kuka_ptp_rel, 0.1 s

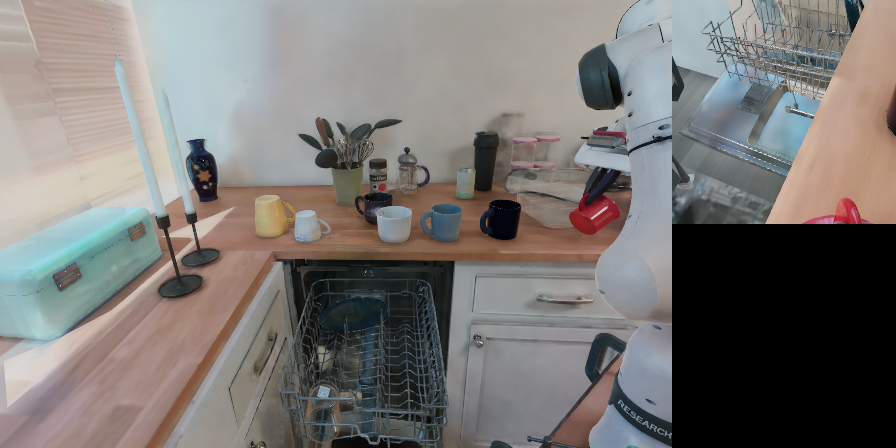R joints -35 28 -42 -91 35 80 -104, 288 -466 125, 18 56 -81, 93 -36 -5, 5. Camera -39 591 473, 75 -54 -39, -61 -79 -6

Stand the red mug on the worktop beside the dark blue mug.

PTP_REL {A1 3.82, A2 -4.83, A3 0.18, A4 -4.98, A5 -5.75, A6 7.41, A7 4.64}
GRIP(0.0)
